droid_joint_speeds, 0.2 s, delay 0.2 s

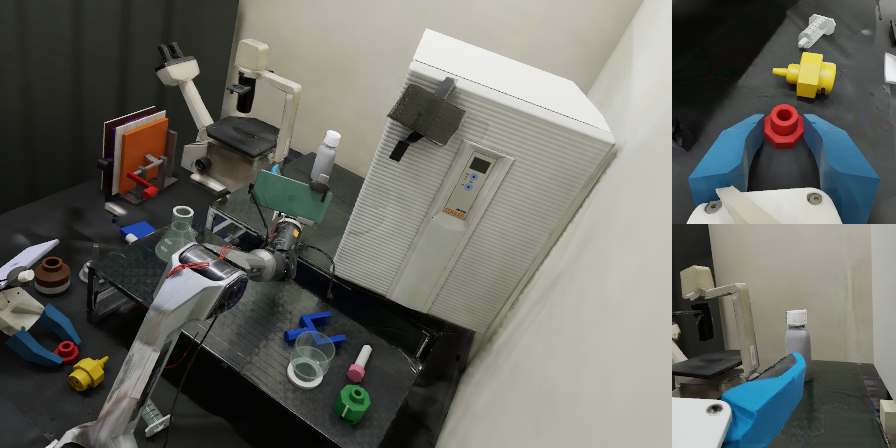R joints 1 125 -89 -26 -50 171, 681 -176 275, 90 40 18, 42 -90 -13, 97. L joints -25 84 -15 66 -43 109, 179 -27 16, 20 -84 -51, -97 -24 1, 35. Camera -253 -536 786, 83 21 -51, 40 -87 29

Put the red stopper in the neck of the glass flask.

[0.00, 0.00, 0.00, 0.00, 0.00, 0.00, 0.18, 0.03, -0.45, -0.21, 0.53, 0.06, -0.99, 1.00]
